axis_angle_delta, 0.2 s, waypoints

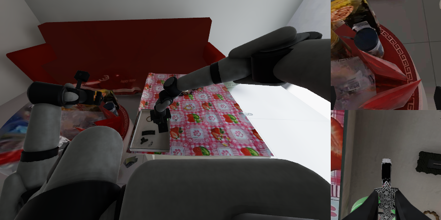R 399 83 84, 0 0 -100, -17 99 0, 15. L 478 440 221, 75 11 -65, -2 -98 -19, 89. Base. Camera 64 58 544, 70 0 -72, -1 -100 0

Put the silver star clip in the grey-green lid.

right position: 2.7 5.2 0.4; rotation: 0.02 -0.04 -1.00 7.4; gripper: 0.8
left position: 0.0 0.0 0.0; rotation: 0.09 -0.36 0.93 0.2
base: 0.0 0.0 0.1
